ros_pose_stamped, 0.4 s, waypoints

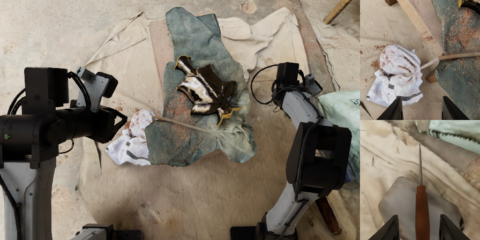R 429 -392 53, 27 -53 -80, -89 -46 1, 37. L 270 154 343, 44 -43 -79, -44 -87 24, 37. Camera 21 8 903, 39 0 -92, -3 -100 -1
right_pose: {position: {x: 0.4291, y: -0.3917, z: 0.0530}, orientation: {x: 0.811, y: -0.493, z: 0.267, w: 0.166}}
right_gripper: {position: 0.0370}
left_pose: {position: {x: 0.2696, y: 0.1543, z: 0.3426}, orientation: {x: 0.928, y: -0.182, z: 0.271, w: 0.181}}
left_gripper: {position: 0.0366}

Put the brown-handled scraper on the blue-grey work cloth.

right_pose: {position: {x: 0.4300, y: -0.3990, z: 0.0360}, orientation: {x: 0.816, y: -0.491, z: 0.261, w: 0.160}}
right_gripper: {position: 0.0358}
left_pose: {position: {x: 0.2696, y: 0.1543, z: 0.3426}, orientation: {x: 0.928, y: -0.181, z: 0.271, w: 0.180}}
left_gripper: {position: 0.0364}
